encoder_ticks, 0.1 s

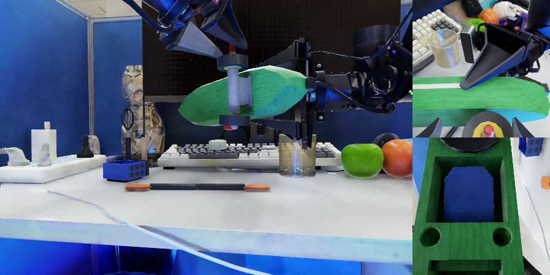R joints 5 122 71 49 -74 91, 462 -93 157, 19 98 -2, -11 0 -99, 76. L joints -35 107 92 -16 21 11, 430 -47 224, 45 -75 -49, -83 -55 7, 56. Camera -33 -16 111, 100 0 -4, 0 -100 0
2108,3437,2855,2605,1207,3089,76,1654,3260,3095,1865,2285,2173,56

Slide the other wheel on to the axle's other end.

2107,3424,2860,2648,1200,3092,35,1665,3245,3031,2007,2315,2141,56
